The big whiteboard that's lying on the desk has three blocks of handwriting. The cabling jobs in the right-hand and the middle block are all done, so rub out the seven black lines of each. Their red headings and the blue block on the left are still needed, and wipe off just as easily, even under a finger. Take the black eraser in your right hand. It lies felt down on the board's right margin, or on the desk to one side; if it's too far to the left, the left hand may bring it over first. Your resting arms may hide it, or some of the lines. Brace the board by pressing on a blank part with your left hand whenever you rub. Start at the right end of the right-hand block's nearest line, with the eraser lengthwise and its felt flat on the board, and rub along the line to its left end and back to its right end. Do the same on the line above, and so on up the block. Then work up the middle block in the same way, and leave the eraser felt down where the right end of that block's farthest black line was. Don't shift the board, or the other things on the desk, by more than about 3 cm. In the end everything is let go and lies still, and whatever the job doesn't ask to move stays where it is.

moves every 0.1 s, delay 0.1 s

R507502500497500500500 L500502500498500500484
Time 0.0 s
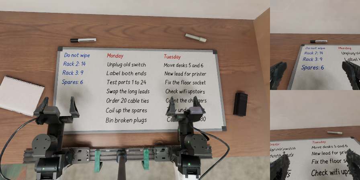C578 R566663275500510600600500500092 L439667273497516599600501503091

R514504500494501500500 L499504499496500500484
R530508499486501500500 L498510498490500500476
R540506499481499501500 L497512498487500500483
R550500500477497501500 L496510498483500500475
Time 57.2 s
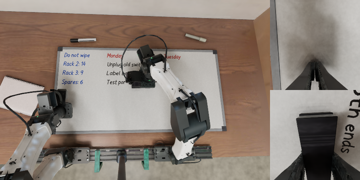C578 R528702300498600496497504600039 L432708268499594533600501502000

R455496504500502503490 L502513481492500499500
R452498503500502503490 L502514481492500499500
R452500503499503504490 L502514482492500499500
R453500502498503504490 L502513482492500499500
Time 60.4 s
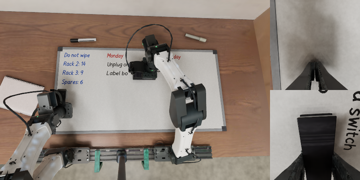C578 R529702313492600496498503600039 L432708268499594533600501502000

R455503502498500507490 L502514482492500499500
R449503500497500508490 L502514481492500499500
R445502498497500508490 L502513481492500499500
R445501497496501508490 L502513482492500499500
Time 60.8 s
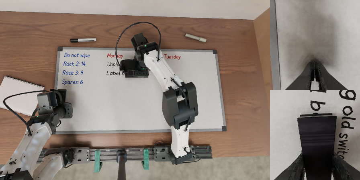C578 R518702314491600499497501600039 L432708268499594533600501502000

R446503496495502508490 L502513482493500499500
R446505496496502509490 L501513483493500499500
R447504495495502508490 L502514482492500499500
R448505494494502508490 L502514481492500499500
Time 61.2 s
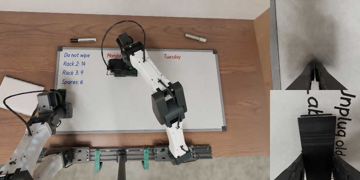C578 R503703315489599500497500600039 L432708268499594533600501502000

R446505494495501508490 L502513482493500499500
R446508493495501508490 L502513482493500499500
R447506492494501508490 L502514481492500499500
R477507492494501508490 L502514481492500499500
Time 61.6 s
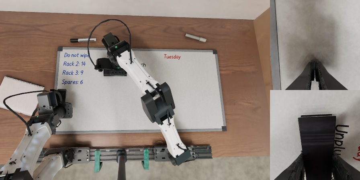C578 R489703315487599500497500600039 L432708268499594533600501502000

R506507492494501508490 L502514481492500499500
R527507491493501507490 L502514481492500499500
R539507490492501507490 L502514481492500499500
R551507492492501504490 L502513481492500499500
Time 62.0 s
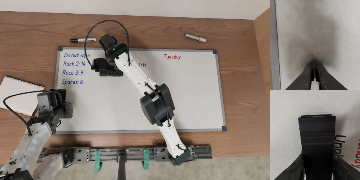C578 R489702314479598501497498600039 L432708268499594533600501502000

R556506494493500503490 L502513481492500499500
R554502496495499503490 L502513482493500499500
R553502496496499503490 L502513482493500499500
R552500497497500503490 L502514481492500499500
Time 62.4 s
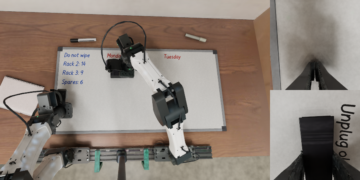C578 R503703313477597497498503600040 L432708268499594533600501502000

R553501498497500502490 L502514481492500499500
R554498498498500502490 L502514481492500499500
R553497498 L502514481492500499500
R552495502499499503490 L502514481492500499500
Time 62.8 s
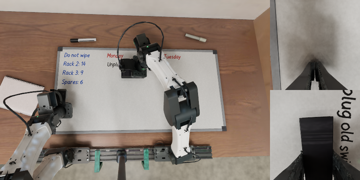C578 R519703313474596495499505600040 L432708268499594533600501502000

R552497506499499503490 L502513482492500499500
R539496506500498503490 L502513482492500499500
R521495517500498503490 L502513482493500499500
R505497529500497505490 L502513483493500499500
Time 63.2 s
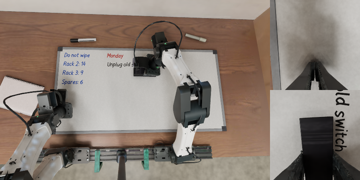C578 R533703316474596495500505600040 L432708268499594533600501502000

R498498530501498505490 L502513482493500499500
R483497524502499506490 L502514481492500499500
R471496517501500506490 L502514481492500499500
R473494513500500506490 L502514481492500499500
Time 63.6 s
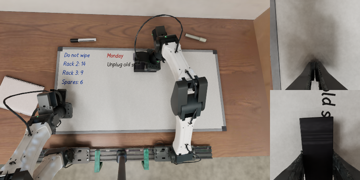C578 R531703324473596495498505600040 L432708268499594533600501502000

R463496506500500507490 L502513481492500499500
R457497503499500507490 L502513481492500499500
R452496501498501507490 L502513482493500499500
R448498501498501508490 L502513482493500499500
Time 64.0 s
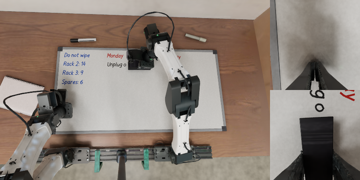C578 R520703326473596496497503600040 L432708268499594533600501502000

R448500500498502508490 L502514482492500499500
R451502499498502508490 L502514481492500499500
R449504499497502508490 L502514481492500499500
R448503498497502508490 L502513482493500499500
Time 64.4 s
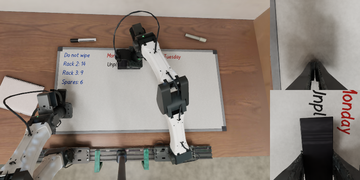C578 R506703326471596498497502600040 L432708268499594533600501502000

R449503497496502507490 L502513482492500499500
R449501496495501507490 L502514481492500499500
R448501495495501507490 L502513482492500499500
R450503497496501507490 L502513482493500499500
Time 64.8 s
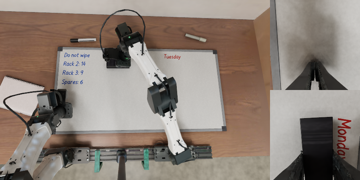C578 R491703327468595498497501600040 L432708268499594533600501502000

R480505496496501506490 L502513482493500499500
R510506496497501506490 L502513481492500499500
R533505493495501504490 L502514481492500499500
R544505492493501503490 L502514482492500499500
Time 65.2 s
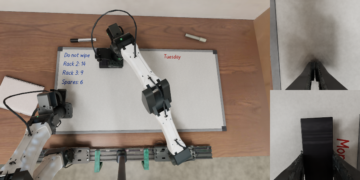C578 R487703325465594499497500600039 L432708268499594533600501502000

R554502496494501502490 L502514482492500499500
R556501498496501501490 L502513482493500499500
R557499500 L502513482493500499500
R557501500 L502513481492500499500
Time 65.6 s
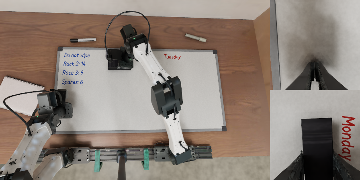C578 R499703324462592495497504600040 L432708268499594533600501502000

R556502500 L502514481492500499500
R556503500 L502514482492500499500
R556501500 L502514481492500499500
R554502500 L502513481492500499500
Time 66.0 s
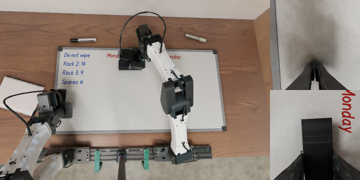C578 R514703325461592495497505600040 L432708268499594533600501502000

R543501500 L502513482493500499500
R538503501 L502513482493500499500
R535500501 L502514481492500499500
R535500500 L502514481492500499500
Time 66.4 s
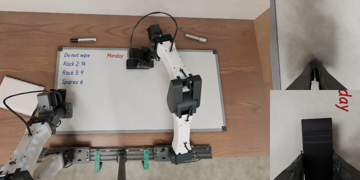C578 R523703326460592495497504600040 L432708268499594533600501502000

R534501501 L502514481492500499500
R529501500 L502514481492500499500
R525502500 L502514481492500499500
R523502499 L502513481492500499500
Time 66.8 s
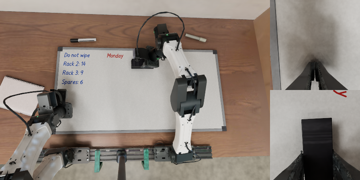C578 R529703327460592496497503600040 L432708268499594533600501502000

R523502499 L502513481492500499500
R523502499 L502513482493500499500
R522501500 L502513482493500499500
R518501500 L502514482492500499500
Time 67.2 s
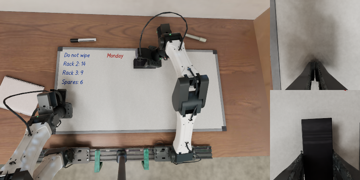C578 R532703327461592496497503600040 L432708268499594533600501502000

R515503500 L502514481492500499500
R513503500 L502514481492500499500
R513503500 L502513482493500499500
R500500500500500500490 L502513482492500499500
L502514481492500499500
L502513482492500499500
R503500499 L502513482493500499500
R503500499 L502513482493500499500
R503500499 L502513482492500499500
R503500500 L502514481492500499500
R502500500 L502513482493500499500
L502513482493500499500
L502514481492500499500
L502514481492500499500
L502514481492500499500
R501498500500500500520 L502514481492500499500
R501495500500500500520 L502514481492500499500
